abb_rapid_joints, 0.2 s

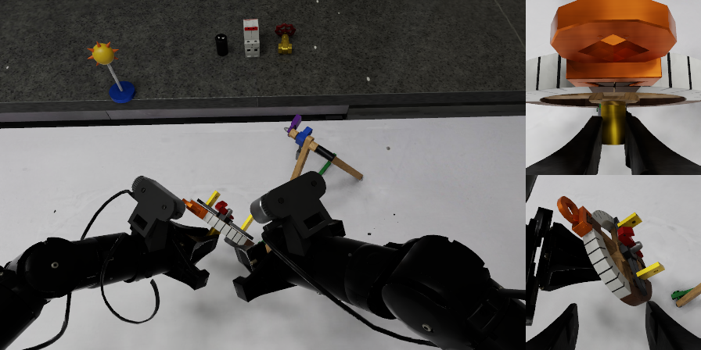R joints 47 74 -69 9 47 17, 232 -23 268, 42 57 -71, 53 -79 -32, 43. L joints -26 77 -48 -52 34 45, 267 55 193, 38 -64 -67, -66 -70 29, 16. Camera 91 -23 710, 48 -2 -88, -5 -100 0
T_ROB_R: MoveAbsJ [47.2,74.2,-69.1,8.8,47.2,17.3], vmax, fine, tool0;
T_ROB_R: g_MoveTo 43.2;
T_ROB_L: MoveAbsJ [-26.5,77.5,-48.2,-52.3,33.6,45.5], vmax, fine, tool0;
T_ROB_L: g_MoveTo 15.6;

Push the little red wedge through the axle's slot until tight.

T_ROB_R: MoveAbsJ [49.7,73.5,-68.1,1.8,42.7,10.9], vmax, fine, tool0;
T_ROB_R: g_MoveTo 44.0;
T_ROB_L: MoveAbsJ [-27.9,75.7,-47.3,-50.8,29.5,38.0], vmax, fine, tool0;
T_ROB_L: g_MoveTo 0.0;
